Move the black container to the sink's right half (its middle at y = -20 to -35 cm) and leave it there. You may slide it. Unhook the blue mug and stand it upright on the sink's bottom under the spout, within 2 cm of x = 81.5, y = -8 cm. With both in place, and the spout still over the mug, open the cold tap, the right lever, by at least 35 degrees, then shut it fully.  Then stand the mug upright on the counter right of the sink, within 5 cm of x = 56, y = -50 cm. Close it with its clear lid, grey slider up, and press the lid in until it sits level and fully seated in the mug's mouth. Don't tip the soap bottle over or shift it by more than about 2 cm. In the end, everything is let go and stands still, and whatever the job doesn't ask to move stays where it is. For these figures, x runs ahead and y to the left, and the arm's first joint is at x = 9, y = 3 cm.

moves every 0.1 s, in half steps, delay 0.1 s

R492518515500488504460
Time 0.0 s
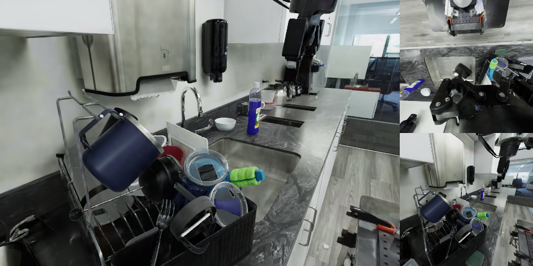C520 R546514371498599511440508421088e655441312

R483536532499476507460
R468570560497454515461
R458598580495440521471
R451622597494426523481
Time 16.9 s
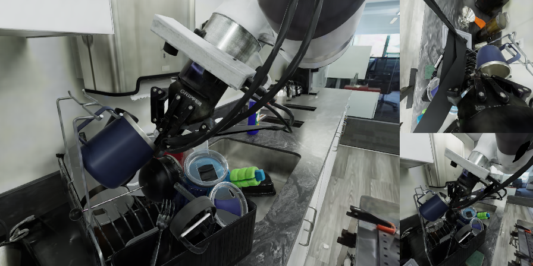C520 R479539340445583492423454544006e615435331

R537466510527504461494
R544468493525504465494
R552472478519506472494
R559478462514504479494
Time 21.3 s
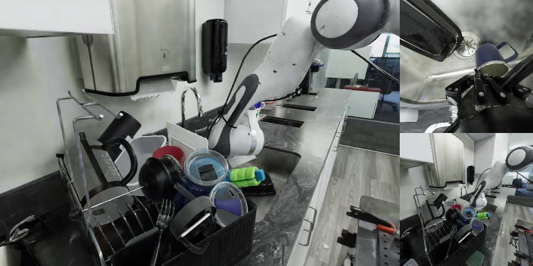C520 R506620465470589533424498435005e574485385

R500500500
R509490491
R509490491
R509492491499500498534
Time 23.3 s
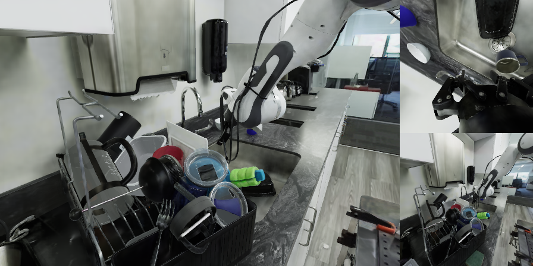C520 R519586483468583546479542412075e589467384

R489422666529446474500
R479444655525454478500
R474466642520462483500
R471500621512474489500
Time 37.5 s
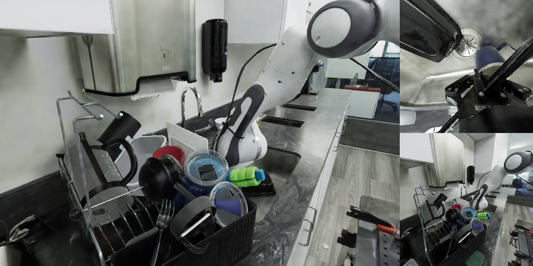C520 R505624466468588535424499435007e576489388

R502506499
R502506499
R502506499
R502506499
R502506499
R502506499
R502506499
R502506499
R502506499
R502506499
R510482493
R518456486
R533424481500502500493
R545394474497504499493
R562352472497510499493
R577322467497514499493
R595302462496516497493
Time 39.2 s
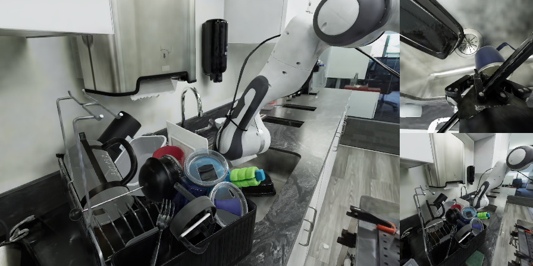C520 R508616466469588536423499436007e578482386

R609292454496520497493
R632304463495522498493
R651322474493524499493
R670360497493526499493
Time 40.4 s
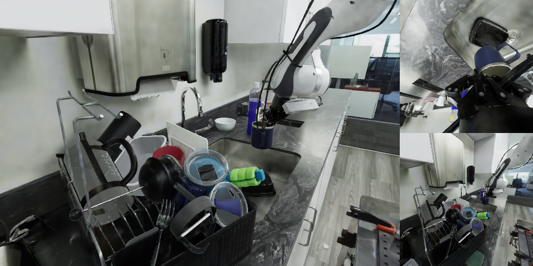C520 R575577487487591540406501466007e608450376

R640460587500514504493
R627466585500514504493
R615472582499512503493
R588480569502510504493
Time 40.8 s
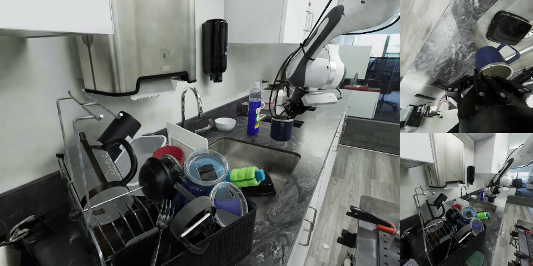C520 R599574500491591540403501476007e615451381

R567486560502506504493
R551498550502504504493
R543506543502502504493e508522528
R533522537
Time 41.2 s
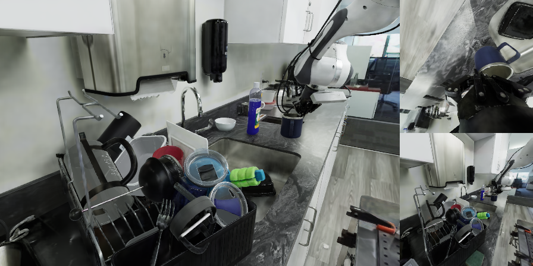C520 R612575508494592539402501481007e619455386

R528534533
R521534527
R515528524
R507514521506498503493
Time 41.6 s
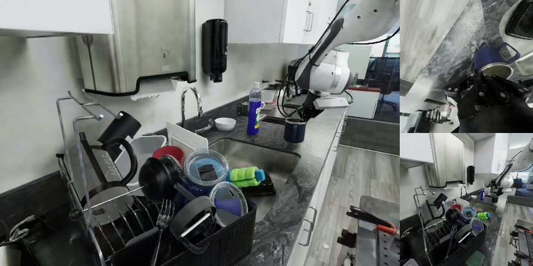C520 R618583511494592537402501482007e620460391

R498502519508498503493
R495494516510498502493
R494492514510498502493
R494496510508498503493
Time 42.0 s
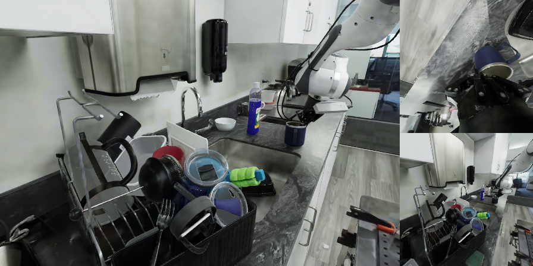C520 R619586512494593537402500482007e620462394

R495502507508498503493
R497508506505498502493
R497514504505498502493
R497512504
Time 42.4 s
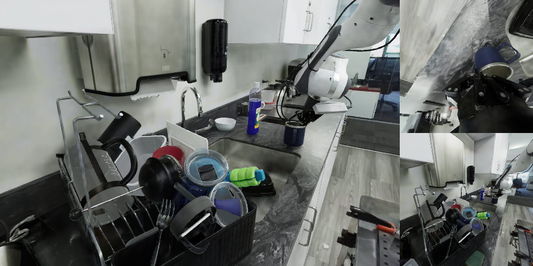C520 R618587513493592538402500482007e620463394

R496512502
R498512501
R498512501
R498512501
R498512501
R498512501
R498512501
R498508501504498500533
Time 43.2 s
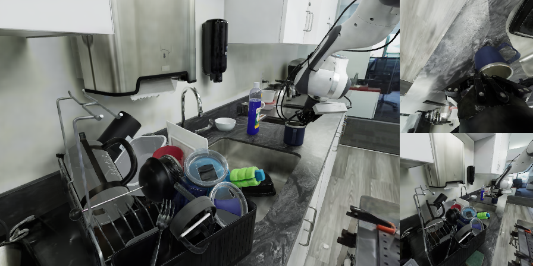C520 R618587513493592539402500482007e621463395

R498504501504498500533
R498504501504498500531
R497496504505498502521
R499464494507498501512
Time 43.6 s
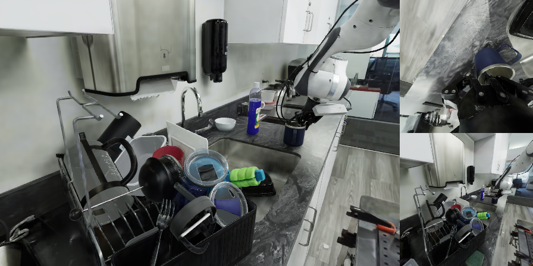C520 R618589513493592538402500482032e621464395

R502434481507498501500
R496404457507498501500
R489384431
R466386396
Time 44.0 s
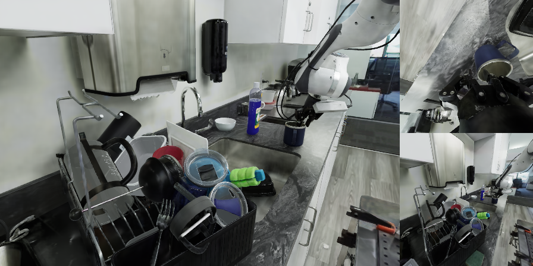C520 R618583513493591540402500482040e620461392

R444398367
R420408337497498499500
R408416318
R400416307
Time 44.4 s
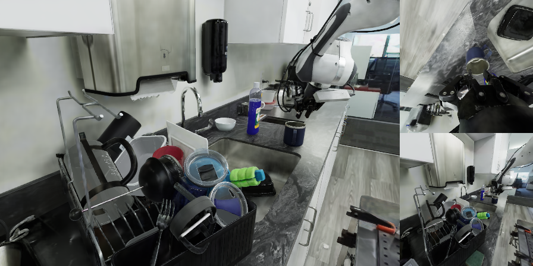C520 R610570501494591541402502481040e618450379

R399416302499498503500
R399416302
R401416301
R403418300498498505500
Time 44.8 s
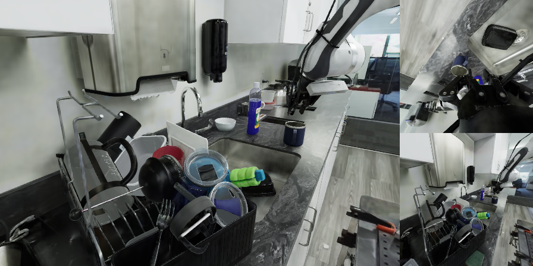C520 R593560479496591540402505479040e619440360

R405418304498498505500
R404416306
R404416311
R405422313499498503500
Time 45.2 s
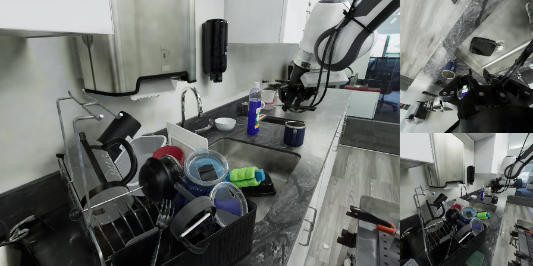C520 R576549455495592539402504479040e629434341

R407426316
R409434320500496500500
R410442322
R410452322
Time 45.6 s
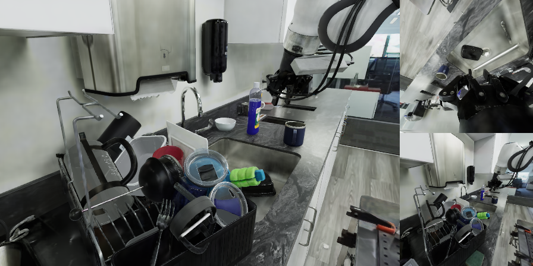C520 R559538431495592539403504478040e637434326

R409460324
R410472326498498501500
R407478330
R403488334
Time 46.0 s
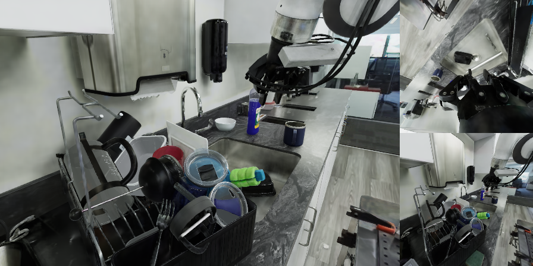C520 R542533405495592539403505477040e640436318

R397494337497498499500e482498500
R395508341e463494515
R388518342
R390528350494500497500
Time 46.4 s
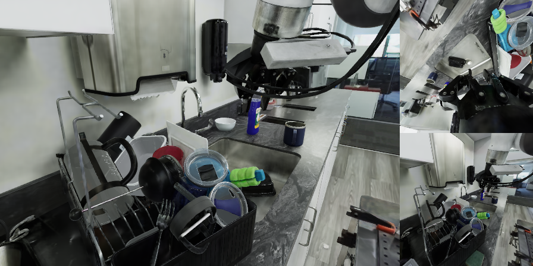C520 R526531381494591540403504475040e638436317

R392532358494500497500
R402542380495500496500
R411548398
R425560424
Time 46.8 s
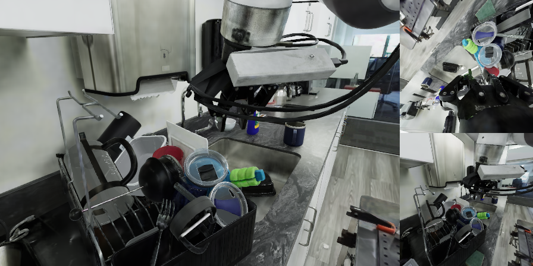C520 R511536360494592539403504475040e627435321

R436570441
R458552463
R477532478
R489512488
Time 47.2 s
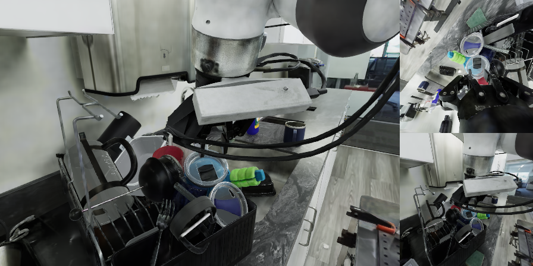C520 R502545352496592538403506476040e615435328

R496498493
R501494493
R503494494
R506496495
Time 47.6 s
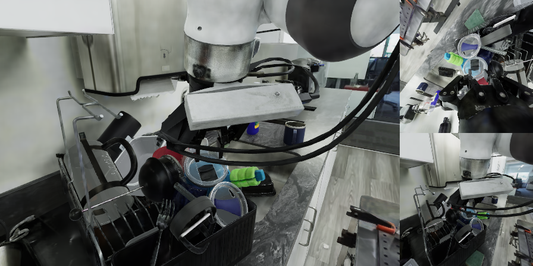C520 R501546351496593537403505476040e613436330

R507496496
R507496501
R508496503
R506498503
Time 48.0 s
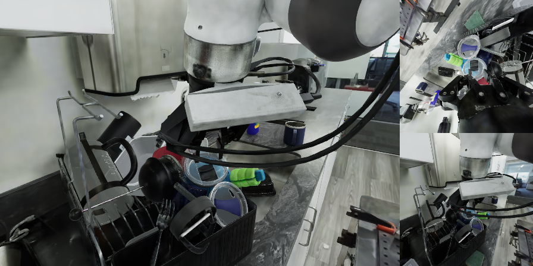C520 R501546350496593537403506475040e613436329

R506500503
R505502502
R505502502
R504502500
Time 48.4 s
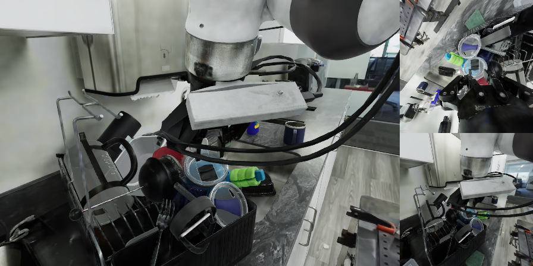C520 R501545350496592538403506475040e614435329

hold
hold
hold
hold
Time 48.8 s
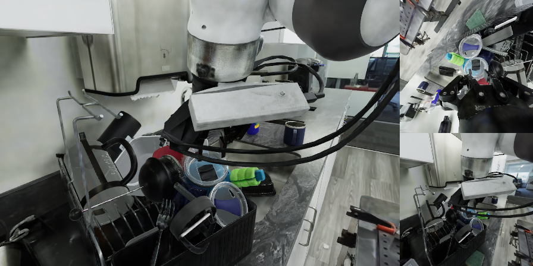C520 R502545351496592538403506475040e614435329

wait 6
R494520505
R491540514499496498500
R490552519
R487558518501496497500
R485552515
R486544512
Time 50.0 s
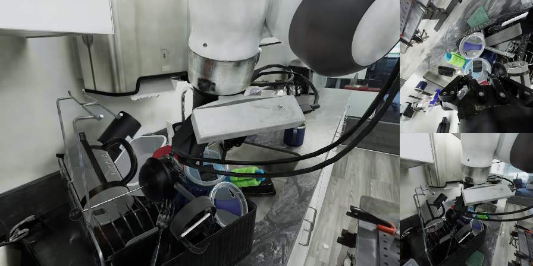C520 R502551353496592539404507473040e612436331

R487536509
R488530511
R488522508
R489516506
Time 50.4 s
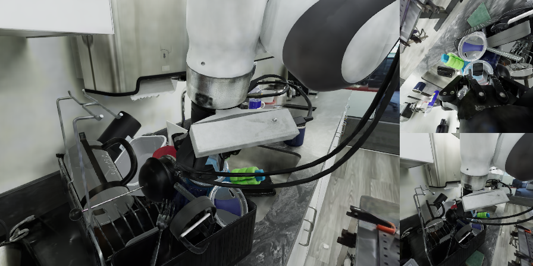C520 R501555354497592539404508473040e609437333

R491512505
R490510503
R492508502501502502460
R494508501500502500460
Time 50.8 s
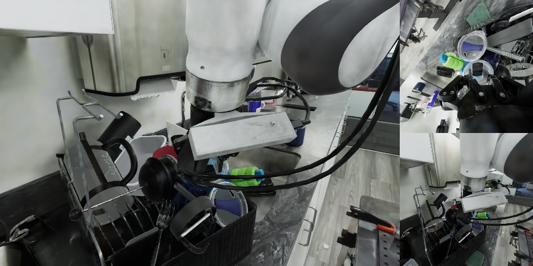C520 R501556355496592539404507473038e608437334

R496508500500502500463
R497508499497500499470
R497508499497500499470
R497508499497500499470
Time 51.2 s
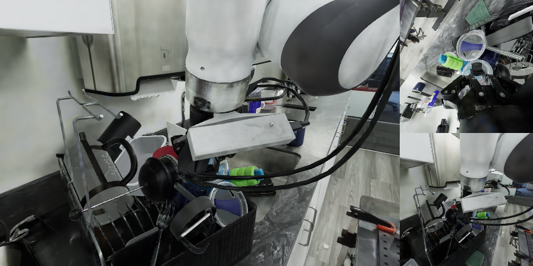C520 R500556355495592540404507474030e608437334

R497508499
R499508498
R498508496
R498508496
R498508496
R498508496
R498508496
R498508496
R498508496
R498508496
R498508496
R498508496
R500486491
R499464485
R503442485
R511420487
R532398510
R553386529
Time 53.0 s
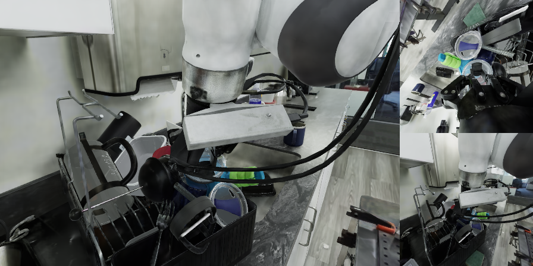C520 R499552354495593537404505474030e610436332

R577382557502498495490
R595386575
R617414599498496496490
R629442613
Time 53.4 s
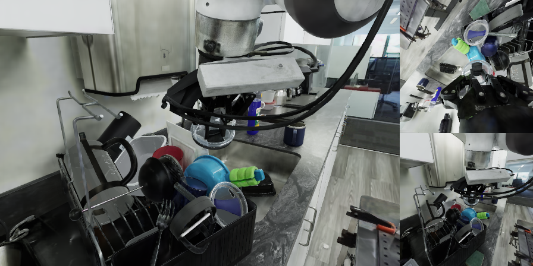C520 R505537364495593537404505474030e620435327

R638468627
R637486634496496500490
R632496637495494503490
R628500638495494503490
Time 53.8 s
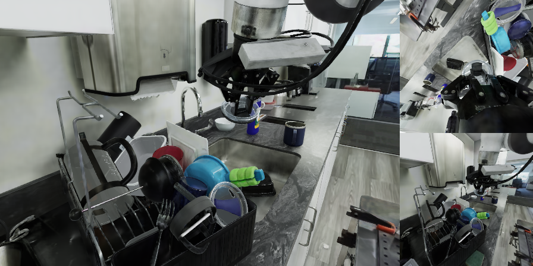C520 R523533385497593536404507474030e631434323

R624506639495494503490
R618508637495494503490
R614514637497494504490
R609516640497494504490
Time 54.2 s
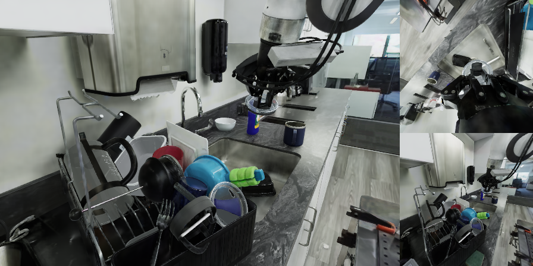C520 R541535410497594533404505474030e636435324

R605524642498494501490
R601530646497494499490
R596536651497492499490
R590536656499492498490
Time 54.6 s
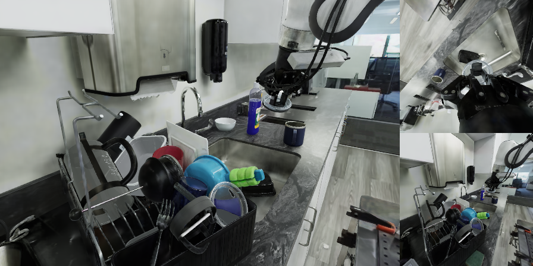C520 R559540432495595531404503474030e635434329

R586536661497494499490
R582538662497494499490
R579540666496494500490
R579542669496494500490
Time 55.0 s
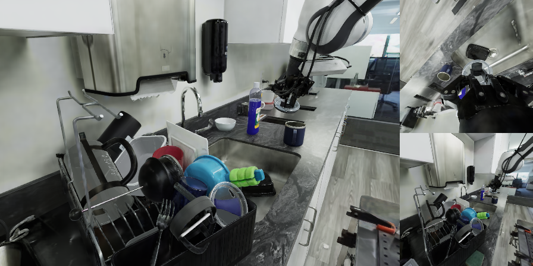C520 R575547454495595530404503473030e629435342

R578542671497494499490
R577544674
R574544673498494501490
R572544674498494501490
